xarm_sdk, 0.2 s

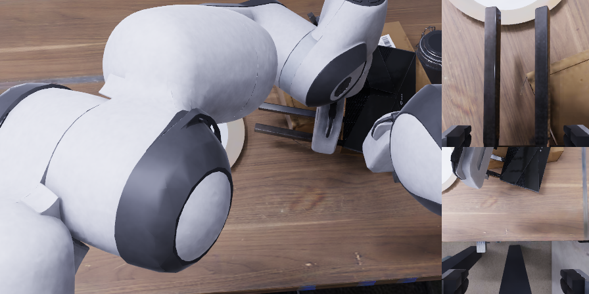R 328 -252 307, 2 -1 -100, -2 -100 1, 78. L 553 -187 110, -1 1 -100, 96 -29 -1, 78. Camera 20 40 879, 54 -5 -84, -9 -100 0
right.set_servo_cartesian([327.9, -251.6, 306.9, 179.2, -0.9, -1.0])
right.set_gripper_position(850)
left.set_servo_cartesian([553.1, -187.2, 109.6, -179.6, -0.2, 72.9])
left.set_gripper_position(849)

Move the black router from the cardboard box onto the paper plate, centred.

left.set_servo_cartesian([553.2, -187.4, 92.7, -179.7, -0.2, 73.0])
